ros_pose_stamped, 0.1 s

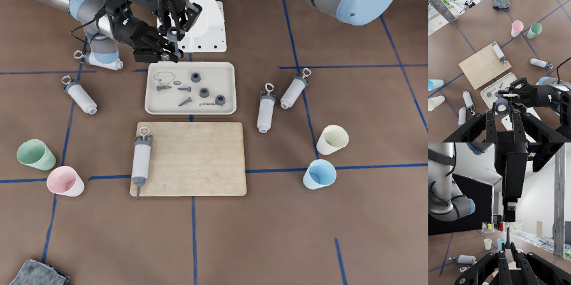R 374 -33 269, 59 81 1, 81 -59 2, 19. L 376 -31 347, 0 0 -100, -58 -81 0, 32. Camera 861 11 809, -41 6 -91, 6 100 4
right_pose: {position: {x: 0.3743, y: -0.0333, z: 0.2689}, orientation: {x: -0.624, y: -0.327, z: -0.635, w: 0.316}}
right_gripper: {position: 0.0194}
left_pose: {position: {x: 0.3760, y: -0.0311, z: 0.3466}, orientation: {x: -0.952, y: 0.305, z: 0.002, w: 0.001}}
left_gripper: {position: 0.0322}

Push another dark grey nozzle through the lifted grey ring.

right_pose: {position: {x: 0.3743, y: -0.0331, z: 0.2688}, orientation: {x: -0.624, y: -0.327, z: -0.635, w: 0.316}}
right_gripper: {position: 0.0003}
left_pose: {position: {x: 0.3754, y: -0.0301, z: 0.3125}, orientation: {x: -0.952, y: 0.305, z: 0.002, w: 0.001}}
left_gripper: {position: 0.0000}
